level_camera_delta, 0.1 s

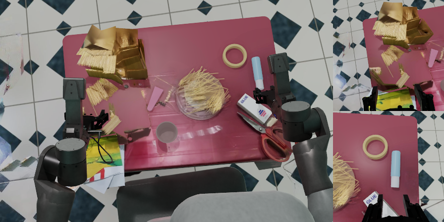R 289 1187 336, -8 84 53, 99 0 15, 37. L -206 1072 240, 0 82 58, 100 1 -1, 70. Camera 1286, 0 97 22, 100 0 0

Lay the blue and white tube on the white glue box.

R501516528494503499500
